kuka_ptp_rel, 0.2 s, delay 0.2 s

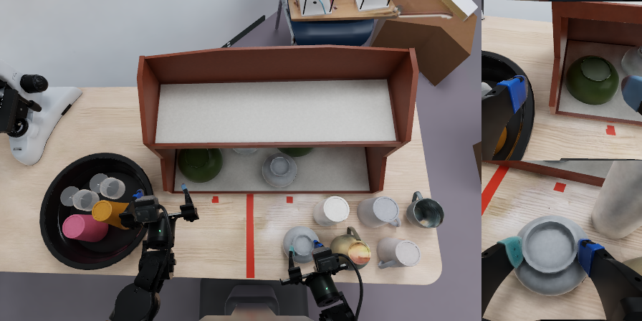R joints -40 22 -17 90 6 -6 21, 145 -123 59, 78 19 -60, 24 -97 0, 56. L joints 20 -32 13 111 -25 26 6, 277 223 184, 90 13 -41, 15 -99 0, 92. Camera 150 -3 850, 28 5 -96, 0 -100 -6

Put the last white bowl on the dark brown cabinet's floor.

R: PTP_REL {A1 -1.97, A2 0.93, A3 0.54, A4 4.23, A5 0.21, A6 -0.42, A7 -2.26}
R: GRIP(14.6)
L: GRIP(92.2)
